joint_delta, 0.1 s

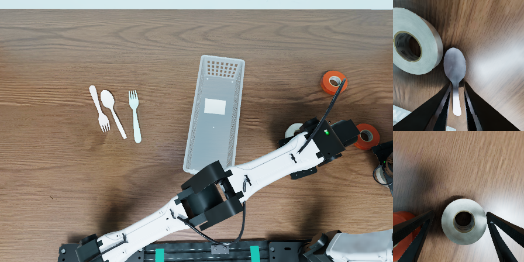R joints -41 96 40 -9 18 32, 214 -510 21, 10 -49 -87, -98 -20 0, 92. L joints -65 160 152 -79 -4 9, 243 -225 16, 11 -1 -99, -95 -29 -10, 24. Camera 54 25 792, 34 0 -94, 0 -100 0

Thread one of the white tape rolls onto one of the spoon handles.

R499503489499502499500 L502520536480502499500
